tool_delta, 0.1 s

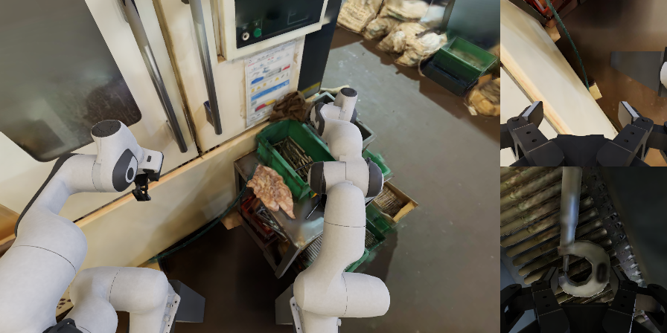R 433 1075 848, 4 100 5, 99 -5 16, 58. L -344 823 422, 1 100 2, -2 2 -100, 85. Camera 1138, 1 85 53, 100 -1 0

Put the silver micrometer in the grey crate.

R500500500500500500460
